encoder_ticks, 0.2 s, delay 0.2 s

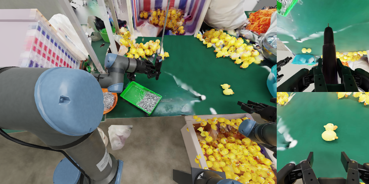R joints -119 -110 -140 18 127 -27, 439 -518 92, 72 29 -63, 24 -96 -16, 60. L joints -87 -110 -120 -15 36 -121, 572 -16 169, 29 -79 -54, 94 35 -1, 33. Camera 76 0 760, 49 12 -86, 13 -99 -7
693,793,454,2256,3496,1743,60,1054,793,682,1875,2462,671,33

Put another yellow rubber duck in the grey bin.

747,661,513,2405,3475,1856,60,1054,793,682,1875,2462,671,0
